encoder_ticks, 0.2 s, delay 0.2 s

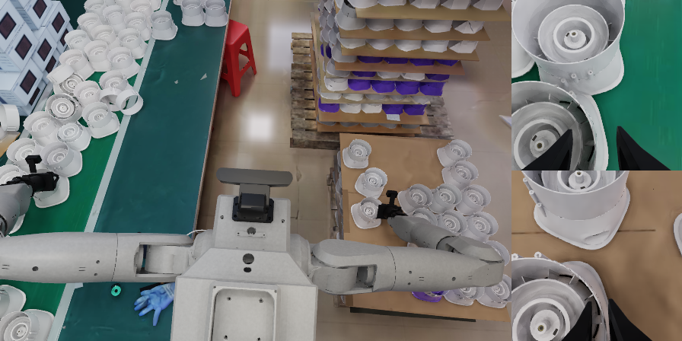R joints -46 -87 100 91 -92 3 -6, 422 -615 95, 63 -3 -77, -5 -100 1, 14. L joints 20 122 -71 -92 106 4 23, 345 819 396, 65 8 -76, 12 -99 0, 35. Camera -187 -15 1496, 49 2 -87, 5 -100 1
1525,1058,3183,3089,1005,2087,1978,14,2281,3433,1239,1004,3253,2092,2309,35

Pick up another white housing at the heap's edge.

1525,1058,3181,3089,1005,2087,1978,36,2275,3409,1241,1017,3250,2090,2299,0
